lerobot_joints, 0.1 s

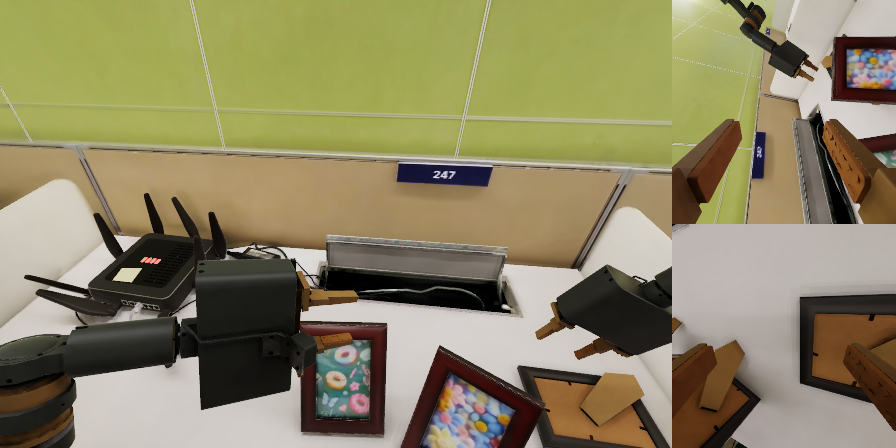R joints 59 63 84 95 28 33 -37, 548 -379 125, 15 41 -90, -19 -88 -43, 71. L joints -15 63 1 -124 -18 25 10, 459 -9 307, 27 -94 -19, -30 10 -95, 46. Base. Camera 227 -3 597, 82 0 -57, -1 -100 -1
{"right_j1.pos": 58.7, "right_j2.pos": 63.4, "right_j3.pos": 84.3, "right_j4.pos": 94.8, "right_j5.pos": 28.4, "right_j6.pos": 33.1, "right_j7.pos": -36.7, "right_grip.pos": 99, "left_j1.pos": -14.5, "left_j2.pos": 62.7, "left_j3.pos": 1.0, "left_j4.pos": -123.7, "left_j5.pos": -18.2, "left_j6.pos": 25.1, "left_j7.pos": 9.8, "left_grip.pos": 64, "forward.pos": 0.0, "left.pos": 0.0, "turn_left.pos": 0.0}

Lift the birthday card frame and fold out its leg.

{"right_j1.pos": 60.8, "right_j2.pos": 68.3, "right_j3.pos": 77.7, "right_j4.pos": 95.9, "right_j5.pos": 31.1, "right_j6.pos": 32.8, "right_j7.pos": -25.2, "right_grip.pos": 99, "left_j1.pos": -14.5, "left_j2.pos": 62.7, "left_j3.pos": 1.0, "left_j4.pos": -123.7, "left_j5.pos": -18.2, "left_j6.pos": 25.1, "left_j7.pos": 9.8, "left_grip.pos": 62, "forward.pos": 0.0, "left.pos": 0.0, "turn_left.pos": 0.0}
